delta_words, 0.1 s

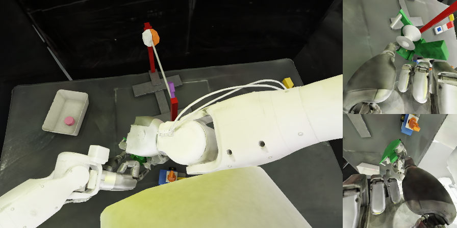R -74 582 160, -8 99 13, 83 14 -54, 52, tips -55 -65 201, -52 -127 200, -27 -77 97, -7 -79 92, 11 -86 82. L -105 706 173, 47 41 78, 79 20 -58, 45, tips -52 67 197, -53 124 198, -27 78 98, -6 80 93, 13 86 84. Camera 800, 0 91 42, 100 0 0

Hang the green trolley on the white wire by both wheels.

R left 1 down 4 away 1 tipaway 0 open 2t500500500i500501500r500500500 L right 3 ccw 1 tipright 1 close 45t500500500r500500500
